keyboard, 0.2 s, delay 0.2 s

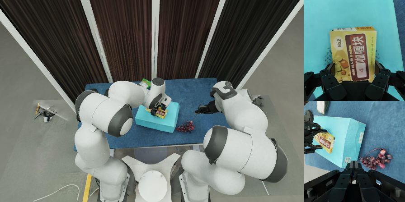R 296 951 510, -60 79 13, 80 60 0, 1. L 33 1048 577, 0 100 -1, -49 -1 -87, 70. Camera 1164, 0 85 53, 100 0 0

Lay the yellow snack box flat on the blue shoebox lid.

R> x1 L> x40
